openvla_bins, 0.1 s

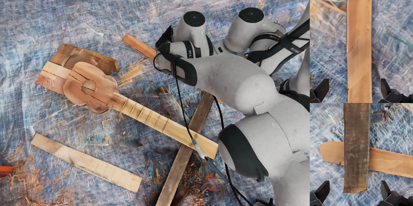R 274 -117 1022, -5 43 90, -91 -40 14, 89. L 91 -170 1066, -9 26 96, 58 -77 27, 89. Camera 1000, 0 -32 -95

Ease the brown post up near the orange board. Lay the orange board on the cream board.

128 128 130 128 128 128 255 128 128 128 128 128 128 254
